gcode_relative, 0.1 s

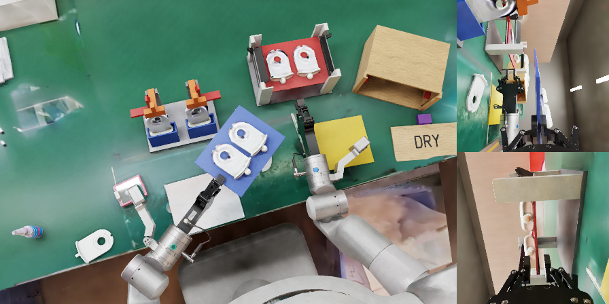R 447 -251 66, 99 -13 0, 0 0 -100, 18. L 320 6 151, 56 -83 0, 1 0 100, 4. Camera 173 37 1036, 22 -8 -97, -33 -94 0

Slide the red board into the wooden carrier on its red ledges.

T1 G91 G1 X0.0 Y-0.1 Z0.4 A0.0 B0.0 C0.0 S19.3
T2 G91 G1 X0.0 Y0.0 Z0.0 A0.0 B0.0 C0.0 S0.0
